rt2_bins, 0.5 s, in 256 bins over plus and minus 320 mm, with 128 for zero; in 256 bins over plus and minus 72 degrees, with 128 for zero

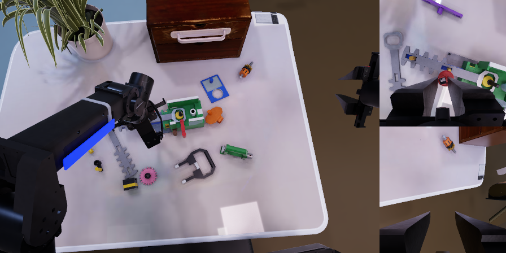R 404 -467 263, 59 1 -81, 80 -13 59, 39. L 464 89 128, 27 6 -96, 31 -95 3, 17. Camera 206 -40 759, 30 -3 -95, -16 -99 -2

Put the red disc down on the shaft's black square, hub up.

0 128 128 128 128 128 128 149 135 83 127 128 127 104 253
